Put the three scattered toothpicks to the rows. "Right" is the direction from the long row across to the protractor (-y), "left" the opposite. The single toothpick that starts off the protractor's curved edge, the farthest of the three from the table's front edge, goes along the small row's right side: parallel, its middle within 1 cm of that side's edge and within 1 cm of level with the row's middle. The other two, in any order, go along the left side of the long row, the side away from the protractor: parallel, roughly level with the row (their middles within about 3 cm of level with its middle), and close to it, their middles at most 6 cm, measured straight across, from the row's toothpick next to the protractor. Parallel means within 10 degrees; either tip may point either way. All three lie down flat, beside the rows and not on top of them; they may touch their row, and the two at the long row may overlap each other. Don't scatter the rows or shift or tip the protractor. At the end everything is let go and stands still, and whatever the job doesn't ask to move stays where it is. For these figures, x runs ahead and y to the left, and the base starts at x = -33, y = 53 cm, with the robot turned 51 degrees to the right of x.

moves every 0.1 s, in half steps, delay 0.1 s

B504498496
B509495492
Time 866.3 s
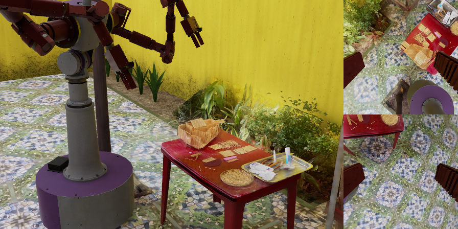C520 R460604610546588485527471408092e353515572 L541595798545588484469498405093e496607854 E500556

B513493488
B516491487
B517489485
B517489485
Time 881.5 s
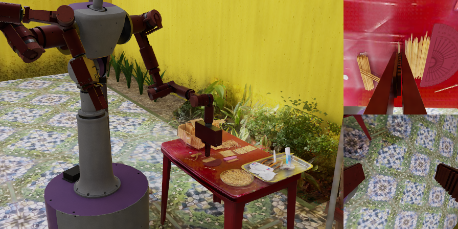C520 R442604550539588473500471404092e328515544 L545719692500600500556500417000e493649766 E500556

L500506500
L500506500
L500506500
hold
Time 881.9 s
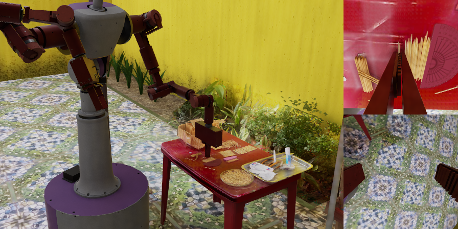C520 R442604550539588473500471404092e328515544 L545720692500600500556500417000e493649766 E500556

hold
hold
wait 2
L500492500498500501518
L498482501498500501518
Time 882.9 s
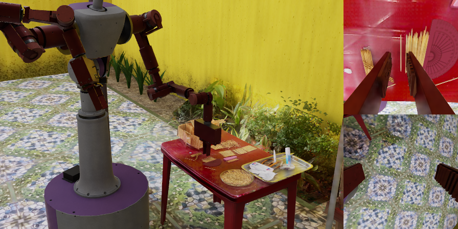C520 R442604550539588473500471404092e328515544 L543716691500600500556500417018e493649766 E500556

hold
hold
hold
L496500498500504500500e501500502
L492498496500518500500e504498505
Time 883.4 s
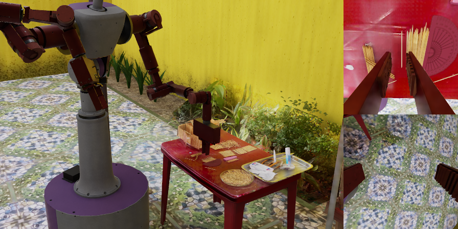C520 R442604550539588473500471404092e328515544 L542715691500600500556500417018e492650766 E500556

L484498492499536498500e507498510
L475498489499550498500e509498516
L466500490500560497500e510496517
L461502491500566497500e511496519
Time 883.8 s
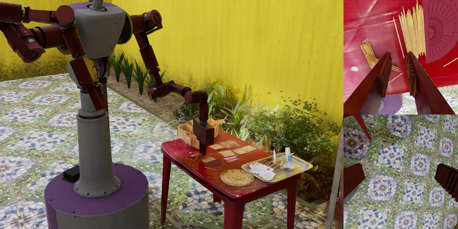C520 R442604550539588473500471404092e328515544 L538714689501600499528499404018e494649768 E500556

L455504493500570500500e513496521
L450506497501568502500e513496521
L453508500503562500500e510496517
L458508503503554500500e508496514
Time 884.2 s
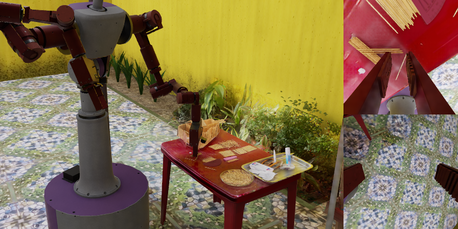C520 R442604550539588473500471404092e328515544 L528715687501600499477499403018e496648772 E500556

L465506503501540502500e507498512
L480504503501522502500e503498508
L491502501500510500500e502500503
hold
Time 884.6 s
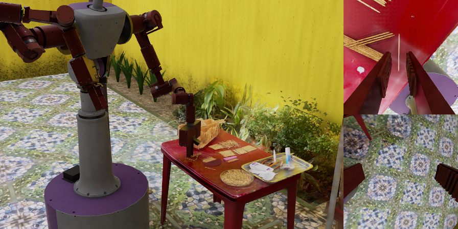C520 R442604550539588473500471404092e328515544 L522716687500600500453500412018e497648774 E500556

hold
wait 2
L500506500
L501510502
L501508502
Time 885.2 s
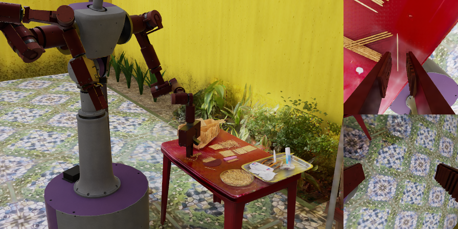C520 R442604550539588473500471404092e328515544 L522717687500600500452500412018e497648775 E500556

L498508501501502502500
L498506501
L500506500
L501506502
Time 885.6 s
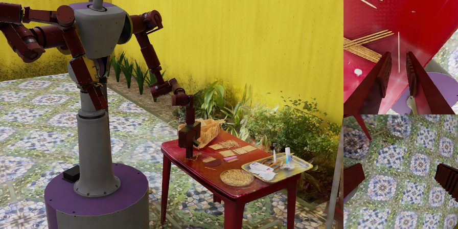C520 R442604550539588473500471404092e328515544 L522718688499600500451500413018e497648775 E500556

L500504500
L500504500
L500506500
L498506501
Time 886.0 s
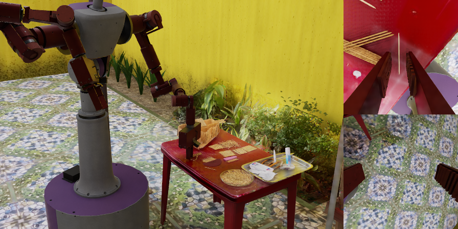C520 R442604550539588473500471404092e328515544 L522719688499600500451500413018e497648775 E500556

L500504500
L500506500
L500506500
L500504500
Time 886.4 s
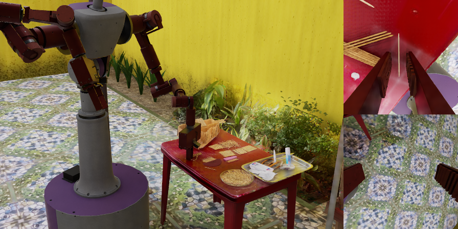C520 R442604550539588473500471404092e328515544 L522720688499600500451500413018e497648775 E500556

L500504500500502500500
L500506500
L500504500
hold
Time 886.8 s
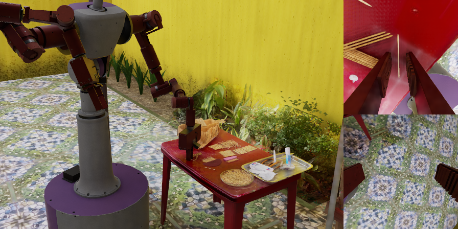C520 R442604550539588473500471404092e328515544 L522721687499600500451500413018e497648775 E500556

hold
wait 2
L500502500500500500482
L500502500500500500482
L500500503
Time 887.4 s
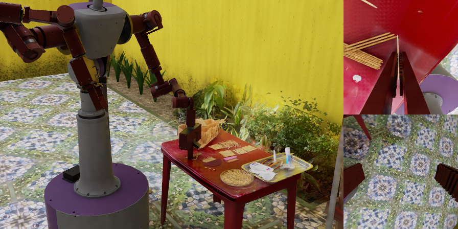C520 R442604550539588473500471404092e328515544 L523721689500600501451501413001e497648775 E500556

L496502501
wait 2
L498490501
L497478500
L500484500
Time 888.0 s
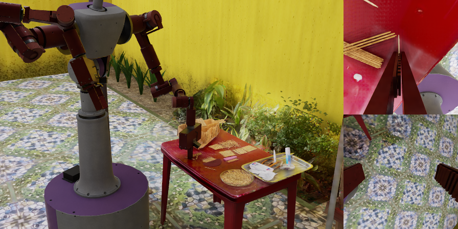C520 R442604550539588473500471404092e328515544 L522720689500600501451500413000e497648775 E500556

L508486501
L514480502
L518478501
L514484502
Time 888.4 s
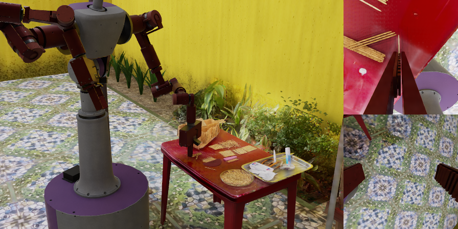C520 R442604550539588473500471404092e328515544 L523717688499600500450500413000e498648775 E500556

L506494501
hold
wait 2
L504500499500496500500e499500498
L512500499499484498500e498502497
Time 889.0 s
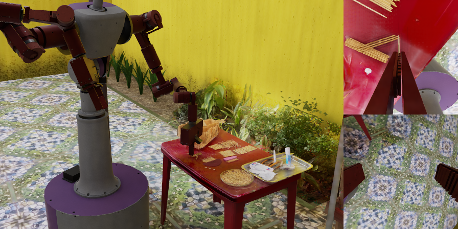C520 R442604550539588473500471404092e328515544 L524715689499600500451500413000e499647775 E500556

L523498498499468498500e494502495
L532500499499456498500e492504489
L537500500499446498500e488506487
L540502503499438498500e485506483
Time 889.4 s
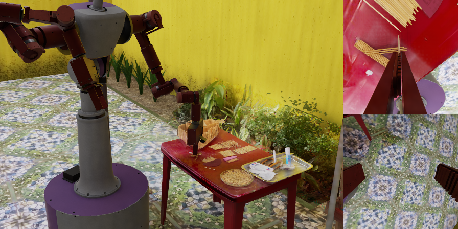C520 R442604550539588473500471404092e328515544 L530715689500600500476500403000e498648774 E500556

L538504505500434500500e485506483
L538506507498434501500e487506482
L531508509498438501500e485506483
L525510511501444502500e487504485
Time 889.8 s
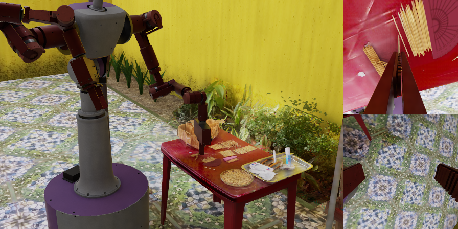C520 R442604550539588473500471404092e328515544 L538716691501600499525499403000e495649771 E500556

L520508510501452502500e489504485
L513506508501466502500e491502491
L507504502501480502500e495502494
L503502500500492500500e498500497
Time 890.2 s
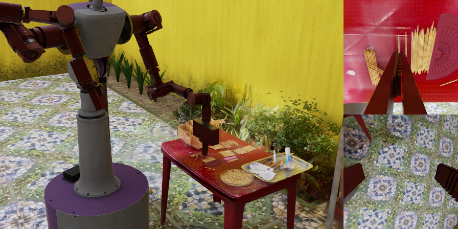C520 R442604550539588473500471404092e328515544 L542717693500600500554500416000e493650768 E500556

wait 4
L500502500
L502504499
L502504499
L500504497
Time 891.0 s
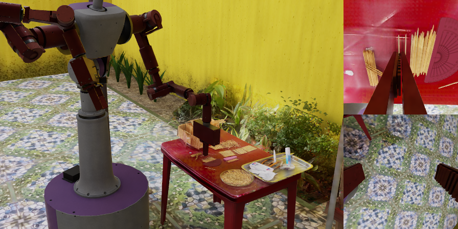C520 R442604550539588473500471404092e328515544 L542718693500600500556500417000e493650768 E500556

L500504497
L502504499
hold
L500504497
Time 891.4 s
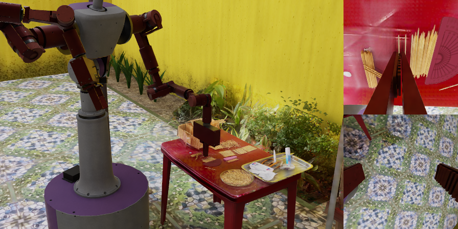C520 R442604550539588473500471404092e328515544 L543719693500600500556501417000e493650767 E500556

L502506499
L500506500
L499504498
L500504500
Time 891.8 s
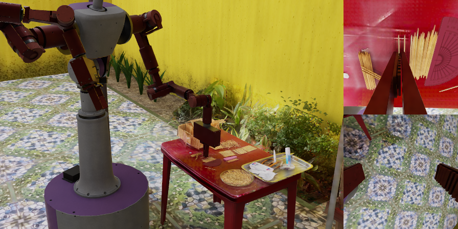C520 R442604550539588473500471404092e328515544 L543720692500600500557500417000e493650767 E500556

L500504500
hold
hold
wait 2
L500492500500502500518
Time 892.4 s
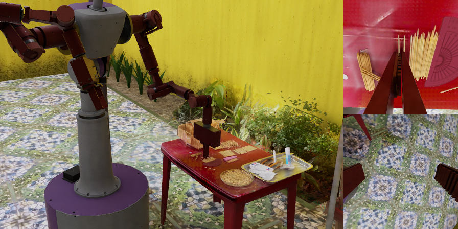C520 R442604550539588473500471404092e328515544 L543720692500600500557500418000e493650767 E500556

L500482500500502500518
L500480490500500500508
L501482482
L501484482
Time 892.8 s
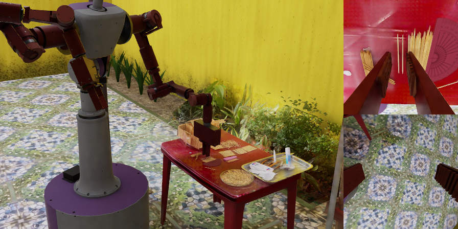C520 R442604550539588473500471404092e328515544 L543717691500600500556500417018e493649766 E500556

L502490489
L500498497
hold
hold
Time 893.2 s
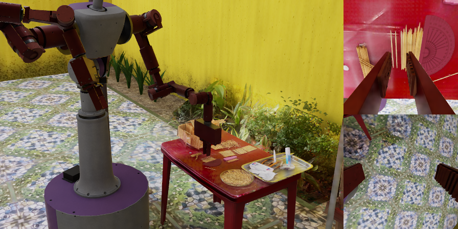C520 R442604550539588473500471404092e328515544 L544715689500600500556500417018e494649764 E500556

L499500496500504500500e502500499
L498502487500514500500e507498492
L498502477498524501500e511494485
L498502464498534501500e516492478
L500504456498544501500e522488472
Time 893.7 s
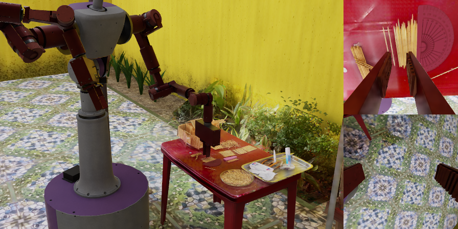C520 R442604550539588473500471404092e328515544 L543716686499600500544500410018e496648762 E500556

L500504453500550500500e522486469
L501502450500554500500e525482467
L503502453498554501500e525482467
L506500454499554498500e524480468
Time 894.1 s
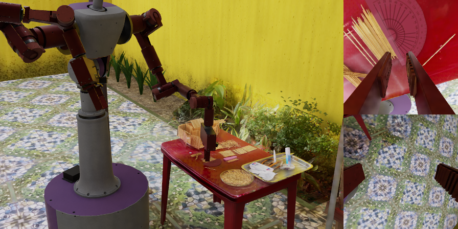C520 R442604550539588473500471404092e328515544 L543717676498600500506500400018e501645756 E500556

L507500458499552498500e524480468
L507500462500548500500e522480469
L508498467502542499500e519482471
L507498472500534497500e515484477
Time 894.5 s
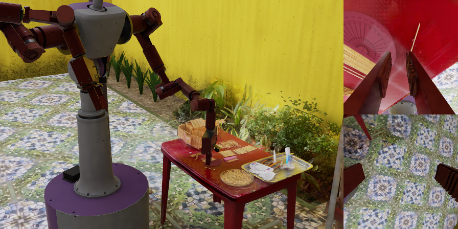C520 R442604550539588473500471404092e328515544 L544717667499600500468500405018e505641749 E500556

L507498480499526498500e511488485
L505498489500516500500e507492490
L502500496e504496495
hold
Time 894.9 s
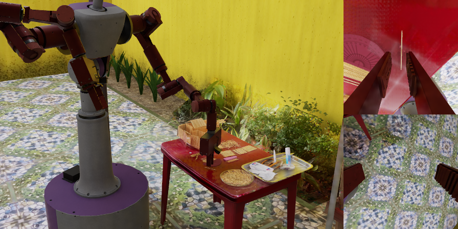C520 R442604550539588473500471404092e328515544 L546717664499600500453500412018e507639746 E500556

hold
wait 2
L499504498
L500506497
L500508497
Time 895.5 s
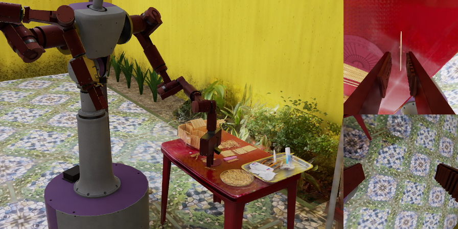C520 R442604550539588473500471404092e328515544 L546717664499600500453500412018e507638746 E500556

L499508498
L499506498500502500500
L500506497
L500506500
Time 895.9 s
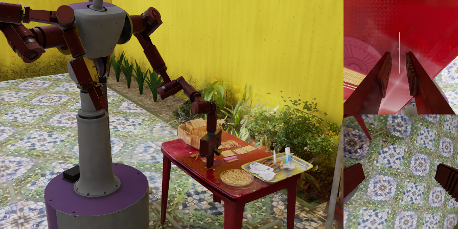C520 R442604550539588473500471404092e328515544 L546719663499600500452500412018e507638745 E500556

L500504500
L500504500
L500506500
L500506500
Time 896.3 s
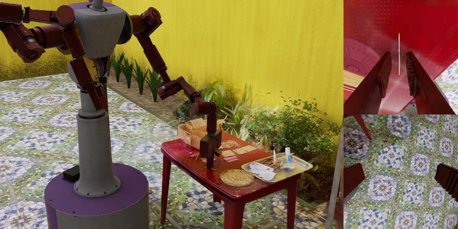C520 R442604550539588473500471404092e328515544 L546720663500600500452500412018e507638745 E500556

L500506500
L499504498
L498504501
L500506500
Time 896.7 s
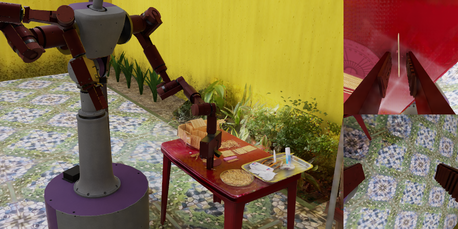C520 R442604550539588473500471404092e328515544 L546721663499600500452500412018e507638745 E500556

L500506500
L500504500500502500500
hold
hold
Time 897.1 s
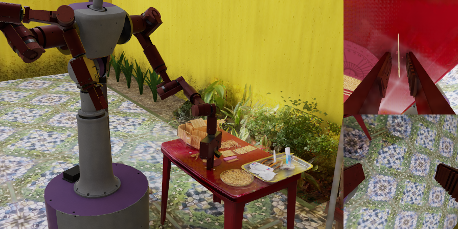C520 R442604550539588473500471404092e328515544 L546721663500600500452500412019e507638745 E500556

hold
hold
L500502500500500500482
L500502500500500500482
L497502500
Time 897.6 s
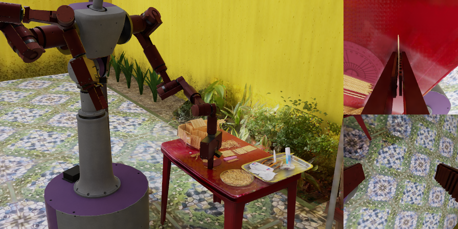C520 R442604550539588473500471404092e328515544 L546721663500600500451500413001e507638745 E500556

hold
hold
hold
L500488500
L500476500
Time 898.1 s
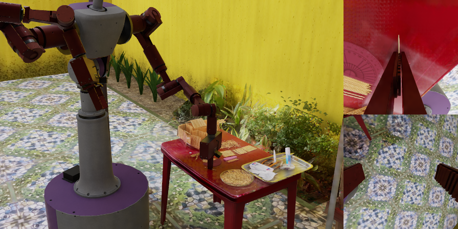C520 R442604550539588473500471404092e328515544 L546721662500600500451500413000e507638745 E500556

L507476502
L513478508
L517478510
L512486506
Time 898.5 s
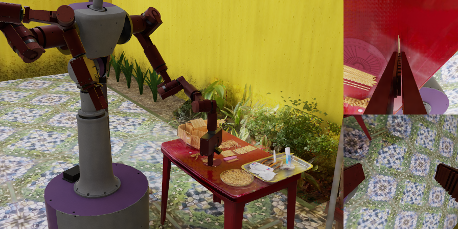C520 R442604550539588473500471404092e328515544 L546716663499600500451500413000e508638745 E500556

L504496502
hold
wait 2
L504500502500496500500e500500500
L520502507500482500500e506498501
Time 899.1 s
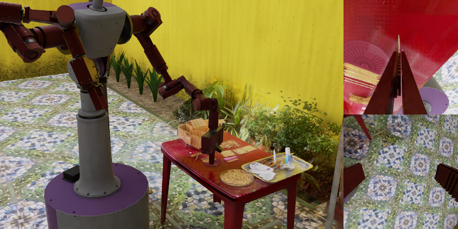C520 R442604550539588473500471404092e328515544 L548715664499600500451500413000e509638746 E500556

L540504518502466499500e510496503
L556504526502452499500e514494505
L568504532499442498500e516494505
L572504537499438498500e518492507
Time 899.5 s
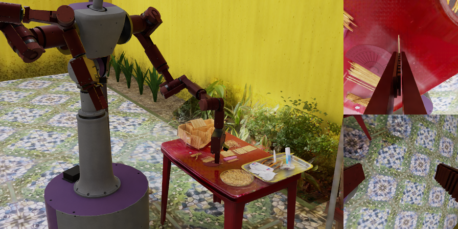C520 R442604550539588473500471404092e328515544 L556716668500600500479500402000e511637746 E500556

L569506541500436500500e519490506
L567506541500436500500e520490503
L560506538500440500500e518490504
L549504533500448500500e515492504
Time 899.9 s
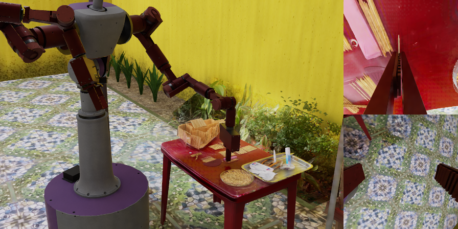C520 R442604550539588473500471404092e328515544 L571717676500600500527500404000e515635748 E500556

L536502526500462500500e510494503
L521502515498480501500e506496501
L509502506498492501500e503498500
hold
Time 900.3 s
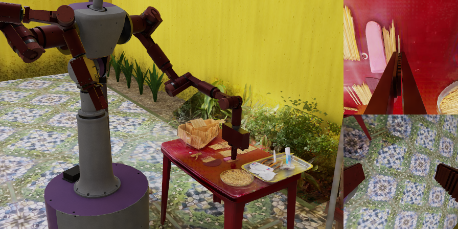C520 R442604550539588473500471404092e328515544 L577718681499600500549500413000e517634748 E500556

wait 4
L501502502
L503504500
L503506500
L503504500502502499500
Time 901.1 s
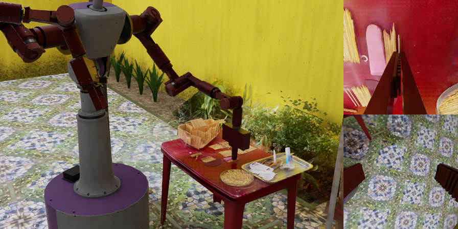C520 R442604550539588473500471404092e328515544 L578718681499600500550500413000e517634748 E500556

hold
L500502500
L500506500
L500506500
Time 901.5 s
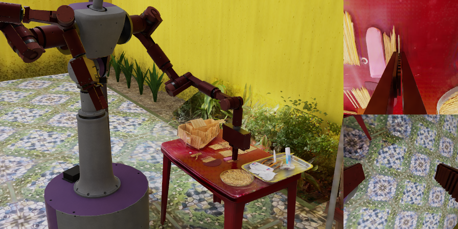C520 R442604550539588473500471404092e328515544 L578719682500600500550500413000e517634748 E500556

L500506500
hold
hold
hold
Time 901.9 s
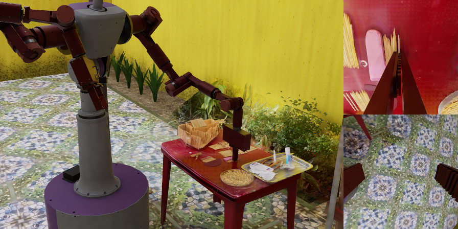C520 R442604550539588473500471404092e328515544 L579720682500600500550500413000e517633748 E500556

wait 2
L499500498
L498500497
L498500497
L496500495
L498500497
hold
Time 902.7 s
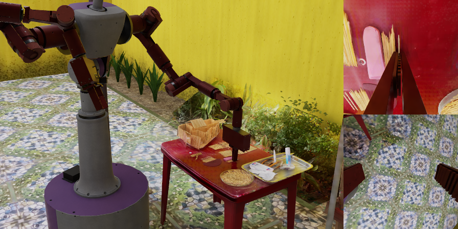C520 R442604550539588473500471404092e328515544 L578720681500600500550500413000e517633748 E500556

hold
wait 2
L499494498500500500514
L499484498500500500510
L500480500
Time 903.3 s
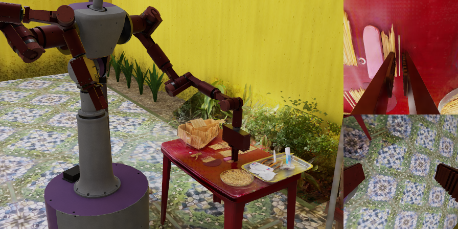C520 R442604550539588473500471404092e328515544 L578719681500600500550500413010e517633748 E500556

L500478500
L499488498
hold
hold
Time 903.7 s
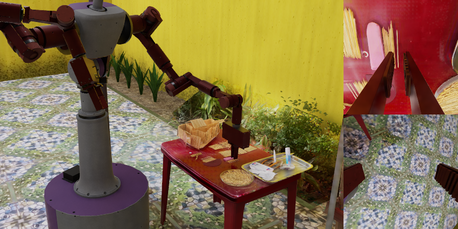C520 R442604550539588473500471404092e328515544 L577715680500600500549500413011e517633748 E500556

hold
L497490500e501500502
L493464500e501502509
L485434503498498501500e502504516
L477412509e501506522
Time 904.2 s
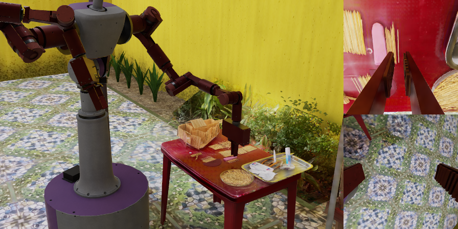C520 R442604550539588473500471404092e328515544 L577709680500600500549500413011e517634749 E500556

L473398520e500508524
L471398528e500506524
L473404534e502506523
L478428531e501504519
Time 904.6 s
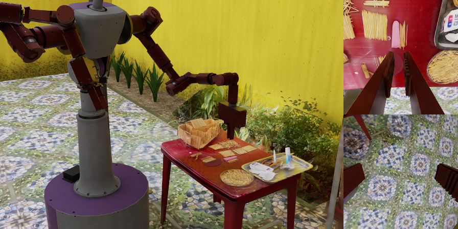C520 R442604550539588473500471404092e328515544 L571688685500600500550500413011e518635754 E500556

L485456521e501502512
L494484509e501502504
hold
hold
